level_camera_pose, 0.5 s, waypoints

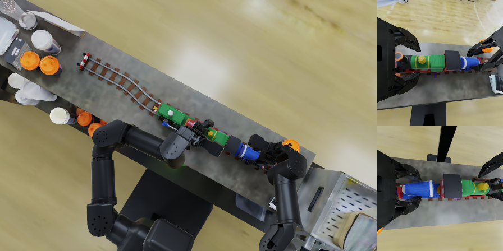R 288 1348 -35, -31 95 -5, 44 20 88, 49. L 85 1316 65, 35 93 9, -46 26 -85, 70. Camera 1438, 0 100 8, 100 0 0
R572837241469595495544520588049 L521829266535593509454526415070

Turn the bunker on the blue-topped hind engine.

R572837241480596517545494589042
